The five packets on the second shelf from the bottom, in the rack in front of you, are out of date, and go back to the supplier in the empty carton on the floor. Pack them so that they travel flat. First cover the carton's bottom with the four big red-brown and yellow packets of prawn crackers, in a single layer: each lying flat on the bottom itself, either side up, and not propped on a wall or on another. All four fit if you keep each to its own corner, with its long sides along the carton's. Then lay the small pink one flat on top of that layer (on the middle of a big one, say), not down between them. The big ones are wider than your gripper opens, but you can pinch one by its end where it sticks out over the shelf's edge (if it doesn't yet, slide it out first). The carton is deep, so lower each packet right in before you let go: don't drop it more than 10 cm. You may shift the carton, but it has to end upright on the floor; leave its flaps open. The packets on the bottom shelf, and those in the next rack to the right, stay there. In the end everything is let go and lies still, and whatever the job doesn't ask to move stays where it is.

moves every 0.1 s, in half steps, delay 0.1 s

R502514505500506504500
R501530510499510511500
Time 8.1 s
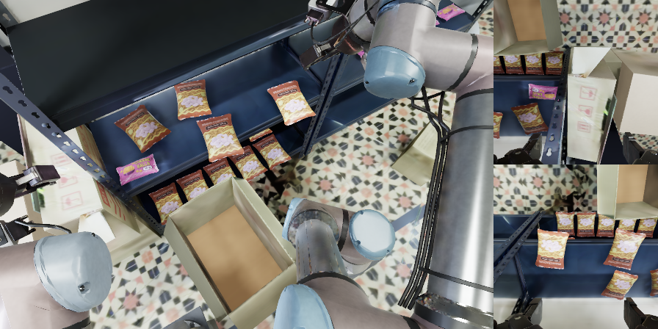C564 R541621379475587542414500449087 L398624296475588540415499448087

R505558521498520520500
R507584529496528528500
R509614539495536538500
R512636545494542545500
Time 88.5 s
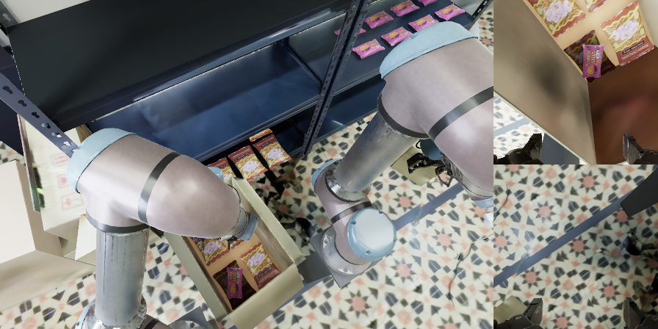C564 R652723355500600502400500505087 L474765294501582443600500501087

hold
hold
hold
hold
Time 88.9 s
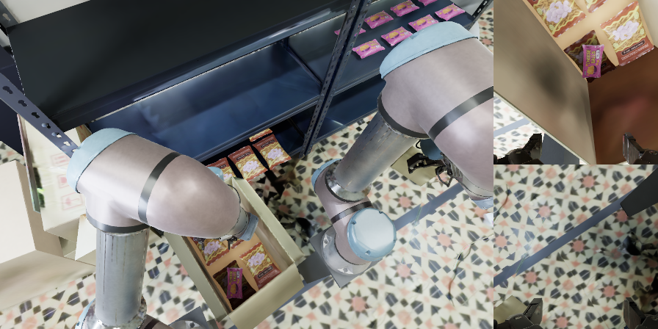C564 R652723355500600502400500505087 L474765294501582443600500501087

done
